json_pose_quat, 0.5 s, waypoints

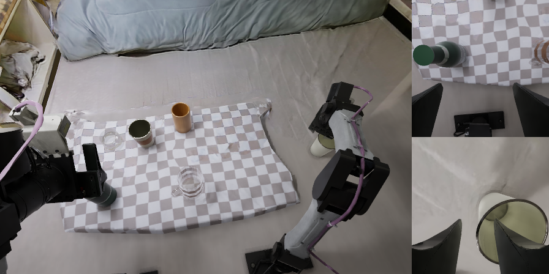R 395 -527 48, 27 -46 -85, -75 -65 11, 38. L 247 226 315, 67 -6 -74, -9 -100 0, 87. Camera 57 -17 755, 48 -8 -87, -16 -99 0
{"right": {"position": [0.395, -0.527, 0.048], "rotation": [0.161, 0.879, -0.388, 0.224], "gripper": 0.038}, "left": {"position": [0.247, 0.226, 0.315], "rotation": [0.016, 0.933, -0.041, 0.358], "gripper": 0.087}}

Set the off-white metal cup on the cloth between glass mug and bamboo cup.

{"right": {"position": [0.391, -0.528, 0.044], "rotation": [0.165, 0.880, -0.389, 0.216], "gripper": 0.033}, "left": {"rotation": [0.015, 0.933, -0.042, 0.358]}}
